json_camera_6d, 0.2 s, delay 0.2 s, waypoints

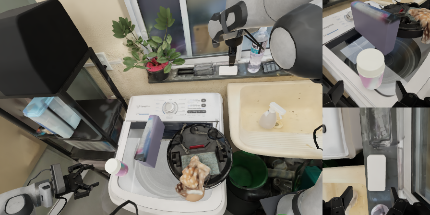R 361 -246 873, 25 49 83, 21 -87 45, 69. L -301 308 780, 79 -11 60, 51 65 -56, 88. Camera 998, -23 -61 -76
{"right": {"position": [0.361, -0.246, 0.873], "rotation": [-0.946, -0.058, 0.320, 0.206, -0.869, 0.451], "gripper": 0.069}, "left": {"position": [-0.301, 0.308, 0.780], "rotation": [0.327, -0.752, -0.572, 0.512, 0.650, -0.562], "gripper": 0.088}}

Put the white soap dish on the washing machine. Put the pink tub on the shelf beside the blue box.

{"right": {"position": [0.358, -0.256, 0.884], "rotation": [-0.950, -0.070, 0.305, 0.212, -0.861, 0.462], "gripper": 0.069}, "left": {"position": [-0.304, 0.306, 0.786], "rotation": [0.329, -0.748, -0.576, 0.513, 0.654, -0.556], "gripper": 0.088}}
